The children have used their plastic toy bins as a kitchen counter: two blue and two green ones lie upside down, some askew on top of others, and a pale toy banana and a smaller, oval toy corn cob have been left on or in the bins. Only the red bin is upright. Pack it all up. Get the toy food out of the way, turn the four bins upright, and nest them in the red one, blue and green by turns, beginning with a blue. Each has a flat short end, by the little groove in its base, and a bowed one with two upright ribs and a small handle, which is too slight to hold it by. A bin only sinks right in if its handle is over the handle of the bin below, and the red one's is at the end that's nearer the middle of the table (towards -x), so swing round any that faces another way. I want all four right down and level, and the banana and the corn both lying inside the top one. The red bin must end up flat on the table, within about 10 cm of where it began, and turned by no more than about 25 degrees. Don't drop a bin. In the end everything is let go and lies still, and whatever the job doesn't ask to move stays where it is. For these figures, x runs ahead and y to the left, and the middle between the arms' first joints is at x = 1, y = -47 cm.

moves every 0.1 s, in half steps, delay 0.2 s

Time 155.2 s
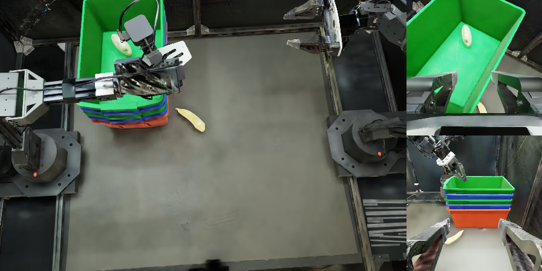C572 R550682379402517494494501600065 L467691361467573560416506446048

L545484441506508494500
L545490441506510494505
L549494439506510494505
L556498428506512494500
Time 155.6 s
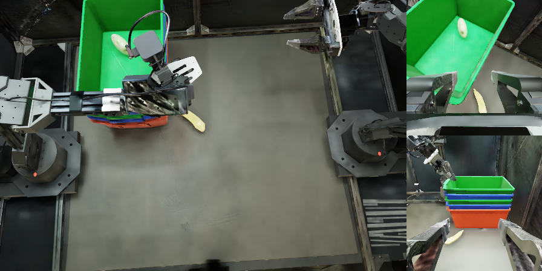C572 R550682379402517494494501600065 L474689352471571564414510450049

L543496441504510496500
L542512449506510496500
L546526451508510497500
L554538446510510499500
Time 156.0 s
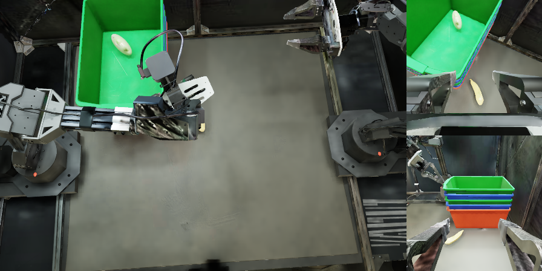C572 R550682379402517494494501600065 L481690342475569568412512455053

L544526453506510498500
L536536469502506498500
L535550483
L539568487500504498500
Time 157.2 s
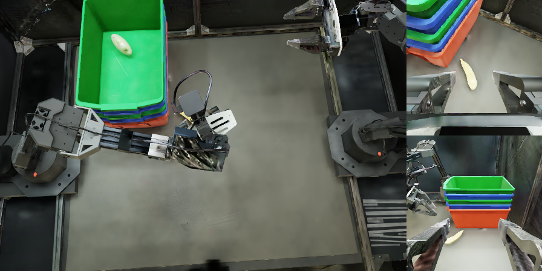C572 R550682379402517494494501600065 L495718337476568569411514456053

L496556522492490499500
L494556524490488497500
L490560525488486497500
L488564529488484497500
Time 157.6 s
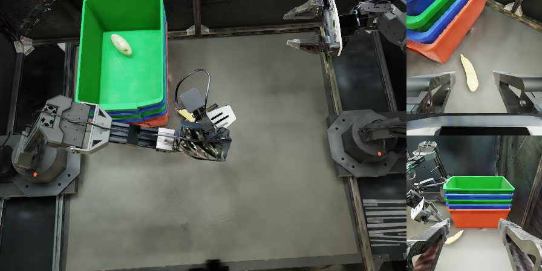C572 R550682379402517494494501600065 L495729342472572563415512449053

L490554525490486497500
L491544519492488497500
L491536511494490500500
L491530509494492500500
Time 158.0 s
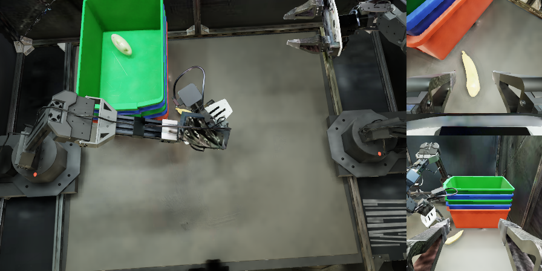C572 R550682379402517494494501600065 L493739347468576556420511441053

L493524510494492498500
L494520506496494498500
L496516506496494498500
L496516504
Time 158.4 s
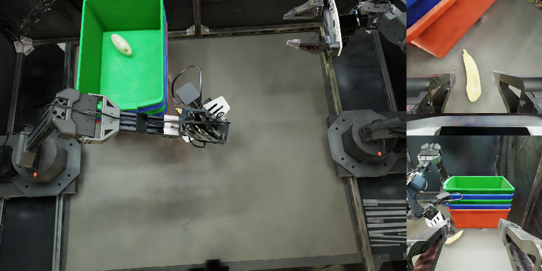C572 R550682379402517494494501600065 L491744349466578553423509437053

L496514504496496500500
L496516504496494500500
L496512504
L498506500
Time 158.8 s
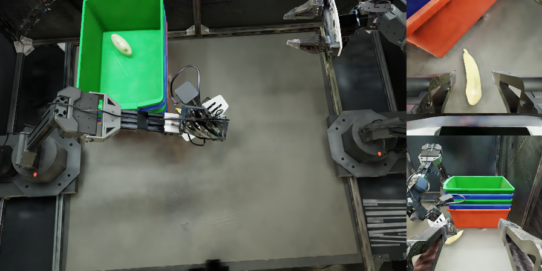C572 R550682379402517494494501600065 L491747350465579550425508434053

hold
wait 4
L500516498
L500530498
L500536498
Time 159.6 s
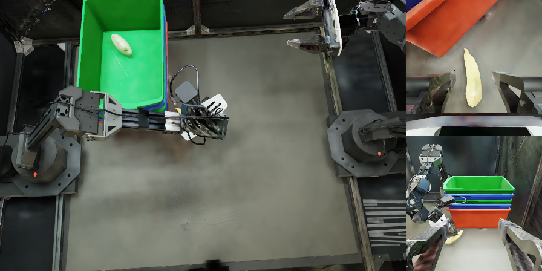C572 R550682379402517494494501600065 L490748350464579549426508433053

L500532498
L500520500
L498516500
L500514500
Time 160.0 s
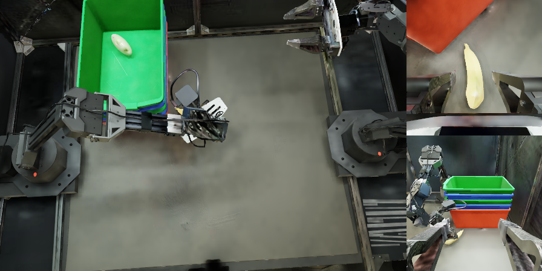C572 R550682379402517494494501600065 L490753350464579549426508433053

L500518500
L500518498
L500518498
L500514500
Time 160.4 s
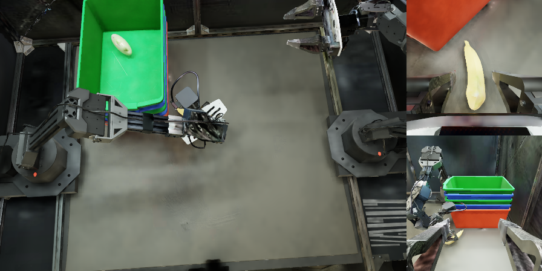C572 R550682379402517494494501600065 L490756350464579549426508433053

L500508500
L500504500
hold
hold
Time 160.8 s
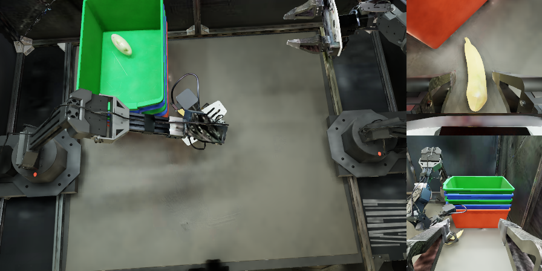C572 R550682379402517494494501600065 L490758350464579549426508433053

L500502500500502500460
L500500500500500500460
L500500500500500500461
L500498500500502500478
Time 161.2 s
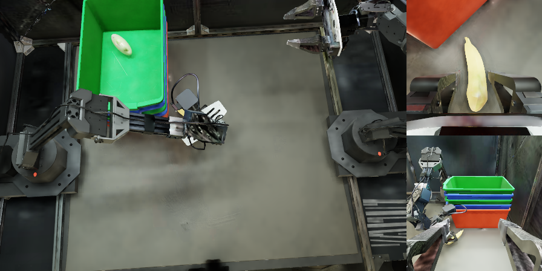C572 R550682379402517494494501600065 L490758350464579549426508433023

L500500498500500500479
L500500498500500500479
L502498500500500500479
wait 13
L506466496500504498490
L512432495
L520396496500510496490
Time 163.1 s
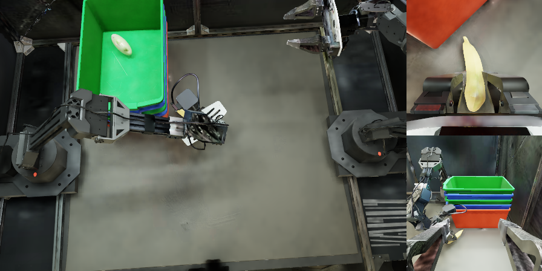C572 R550682379402517494494501600065 L490758350464579549426508433022

L527372494501516492490
L525360494501520490490
L521354494503522488490
L512352495503524488490
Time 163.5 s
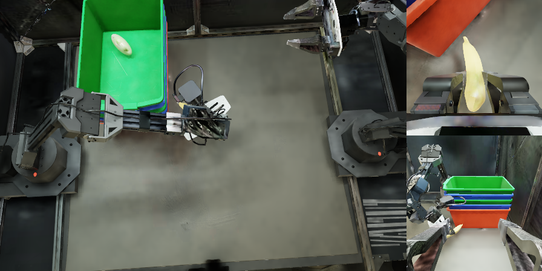C572 R550682379402517494494501600065 L493744349467579551421507439022

L504350494503524490490
L494350496503524490490
L488352495501524490490
L474354498501526488490
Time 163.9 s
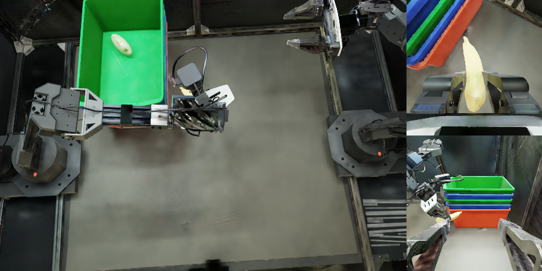C572 R550682379402517494494501600065 L494721349477580555413509451022

L464360497501528490490
L444370502501528492490
L429384505498530494490
L421416510498528496490
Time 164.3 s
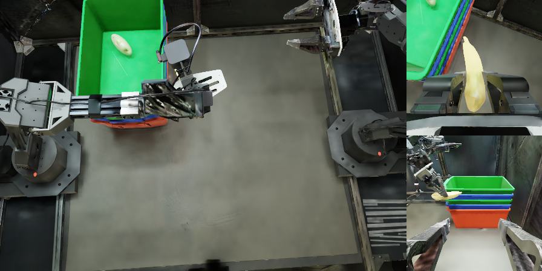C572 R550682379402517494494501600065 L489694349492582557406513468022

L419448514496526498490
L420470518496524500490
L446484518498514500490
L448508524498514502490
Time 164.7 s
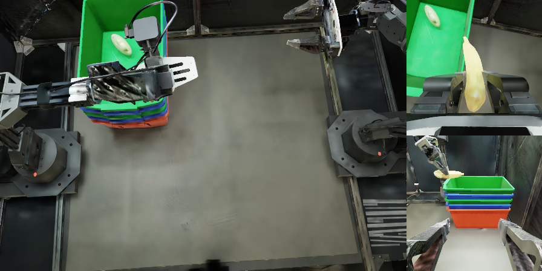C572 R550682379402517494494501600065 L476681350504583555402514486022

L442528530498520504490
L431534539498522504490
L452526530498514504490
L467538536502518504490
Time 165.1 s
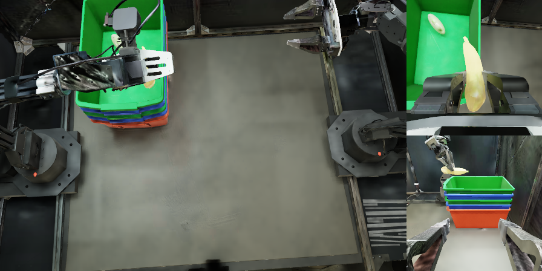C572 R550682379402517494494501600065 L466683354510584553401513498022

L472552546504526506490
L472556552504526504490
L476560556506524502490
L484568555506526502490
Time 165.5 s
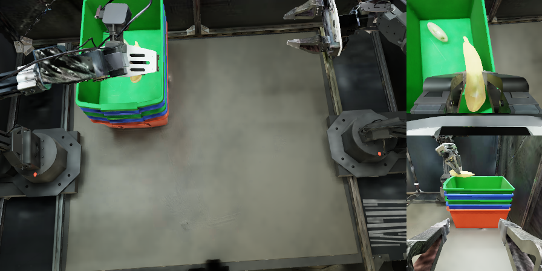C572 R550682379402517494494501600065 L460688361515584553401511512022

L488570553508528503490
L485576545506522500490
L483584535506518498490
L484582527506516498490
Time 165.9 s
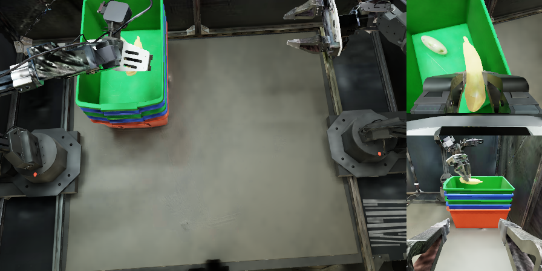C572 R550682379402517494494501600065 L457699370524581553405509529021

L491584517504510500490
L495588510
L498584506
L496590504
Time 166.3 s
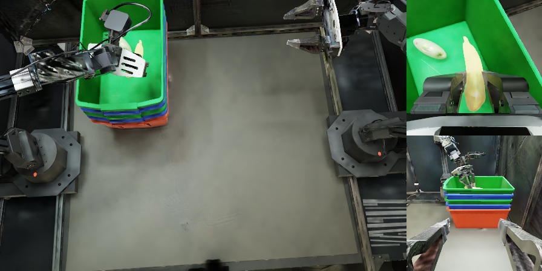C572 R550682379402517494494501600065 L456710373529579554407510536021

L496594504
L494574504
L496560502
L494552502
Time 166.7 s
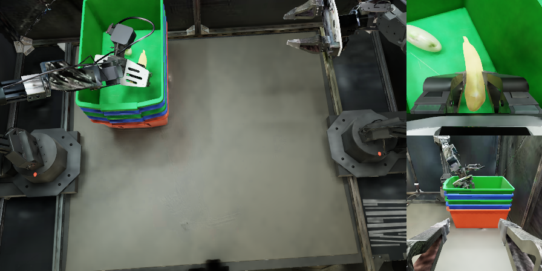C572 R550682379402517494494501600065 L456723373529579554407510536021

L494544502498498502514
L492534501498498504507
L492524501498498502524
L492520501498498502517
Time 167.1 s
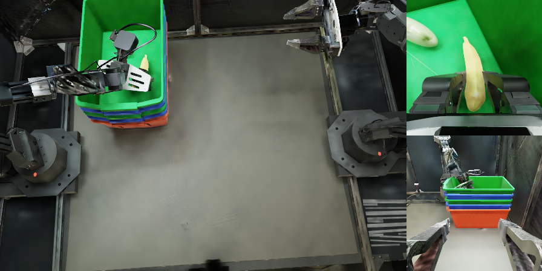C572 R550682379402517494494501600065 L456728373529579554407510536030

L494518502498500504511
L494516502
L492518501
L494514502
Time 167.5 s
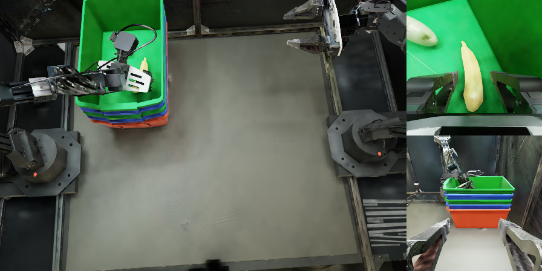C572 R550682379402517494494501600065 L456728373529579554407509536047

L498508500
L498488500
L500468498
L502426500
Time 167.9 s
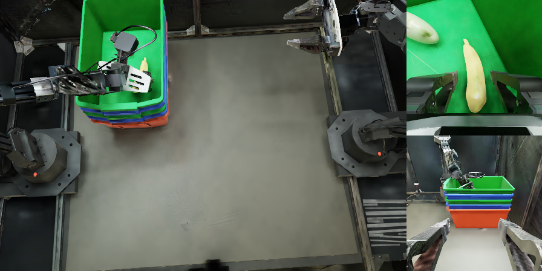C572 R550682379402517494494501600065 L455730373528580553407508536047

L506390502
L508370497501498492500
L511362487499500492500
L516374453495506486500
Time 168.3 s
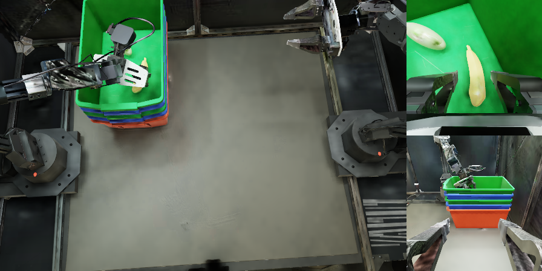C572 R550682379402517494494501600065 L454720373526581553407507535047

L520388419491512481500
L522404393488516477500
L521410385486518477500
L517412383484520475500
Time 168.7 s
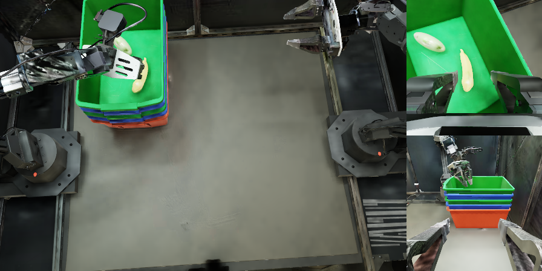C572 R550682379402517494494501600065 L455701365532581548408514537047

L515412383484520475500
L513414383482520475500
L509414384482520477500
L506418392482520477500
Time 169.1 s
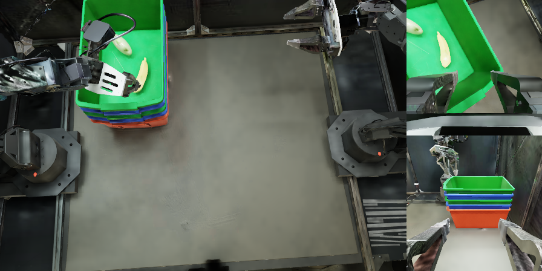C572 R550682379402517494494501600065 L457687343549580535416531545047

L506424398484520479500
L505448436489514485500
L504470468494508494500
L505484492
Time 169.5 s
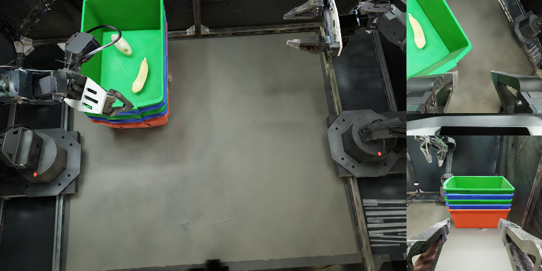C572 R550682379402517494494501600065 L458677328559577522425544549047

L504486496
L504488496
L506490496
L506494496
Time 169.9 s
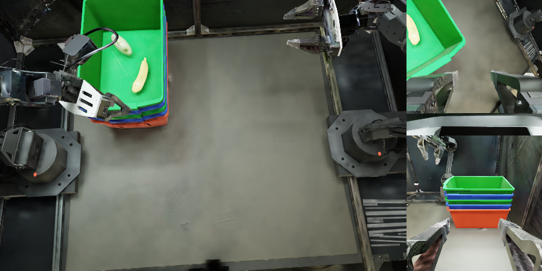C572 R550682379402517494494501600065 L458675326561577520426546550047

L504498496
L502496498
L500500498
hold
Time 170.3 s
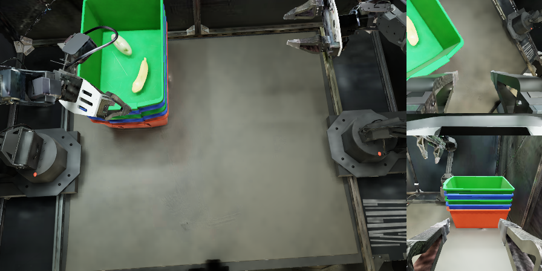C572 R550682379402517494494501600065 L458674325562576520427546550047

hold
hold
hold
hold
hold
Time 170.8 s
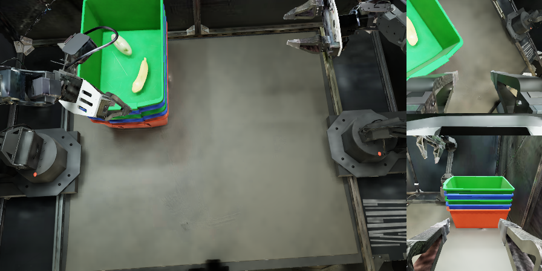C572 R550682379402517494494501600065 L458674325562576520427546550047

hold
hold
hold
hold
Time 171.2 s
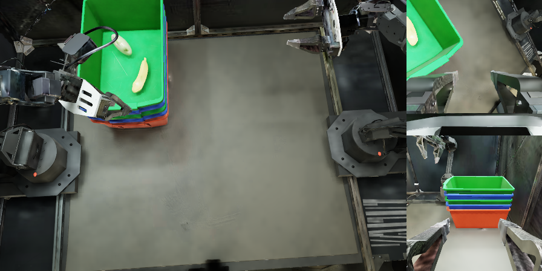C572 R550682379402517494494501600065 L458674325562576520427546550047

hold
hold
hold
hold
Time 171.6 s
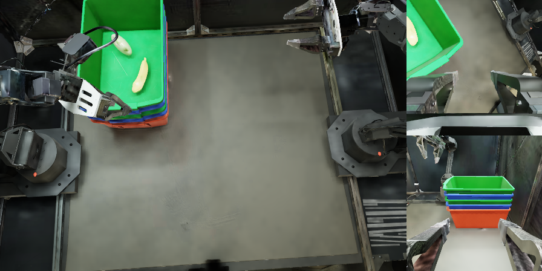C572 R550682379402517494494501600065 L458674325562576520427546550047

done
